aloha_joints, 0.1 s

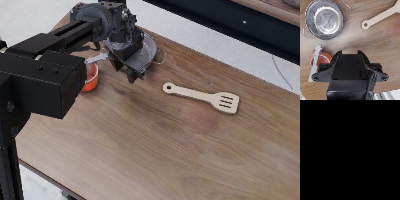R joints 18 23 11 -4 47 34, 356 104 88, 14 -1 -99, -23 -97 -2, 34. Camera 30 -148 635, 45 28 -84, 53 -85 0
[0.306, 0.399, 0.196, -0.078, 0.823, 0.588, 0.60]

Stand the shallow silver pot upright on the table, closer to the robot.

[0.278, 0.456, 0.123, -0.014, 0.823, 0.684, 0.57]
